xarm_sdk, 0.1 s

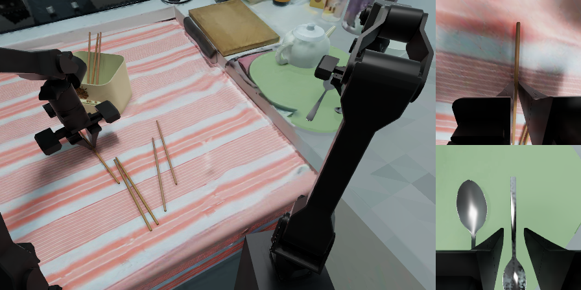R 354 -500 88, 21 -20 -96, -68 -73 0, 28. L 365 182 12, -3 -1 -100, 52 -86 -1, 4. Camera -128 -66 565, 62 -11 -78, -18 -98 0
right.set_servo_cartesian([353.8, -499.7, 88.1, 179.9, -16.6, -43.1])
right.set_gripper_position(277)
left.set_servo_cartesian([364.9, 182.5, 12.3, -179.5, 1.5, 31.2])
left.set_gripper_position(35)

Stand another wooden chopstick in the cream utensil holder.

right.set_servo_cartesian([353.8, -499.6, 87.7, 179.9, -16.5, -43.2])
right.set_gripper_position(259)
left.set_servo_cartesian([364.9, 182.5, 12.3, -179.5, 1.4, 31.2])
left.set_gripper_position(0)
